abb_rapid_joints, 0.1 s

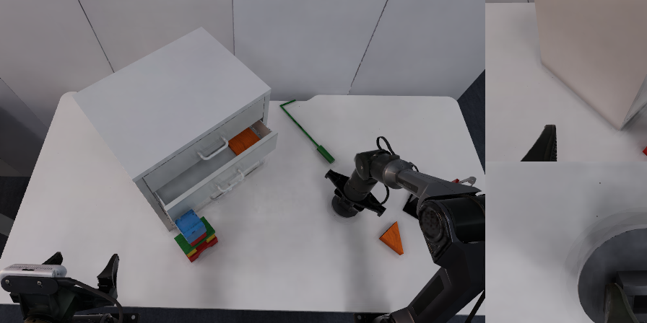R joints 7 108 -57 -5 42 53, 313 -277 59, -1 0 -100, -68 -73 1, 30. L joints 1 1 -28 -4 62 3, 113 295 293, 86 -4 -51, -4 -100 1, 99. Camera -11 6 892, 48 0 -88, -1 -100 -1
T_ROB_R: MoveAbsJ [6.6,107.6,-56.9,-4.7,42.5,53.0], vmax, fine, tool0;
T_ROB_R: g_MoveTo 30.3;
T_ROB_L: MoveAbsJ [0.7,0.6,-28.0,-4.1,61.9,2.7], vmax, fine, tool0;
T_ROB_L: g_MoveTo 99.2;

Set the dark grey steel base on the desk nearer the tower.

T_ROB_R: MoveAbsJ [6.4,106.8,-57.9,-4.0,44.0,52.6], vmax, fine, tool0;
T_ROB_R: g_MoveTo 12.4;
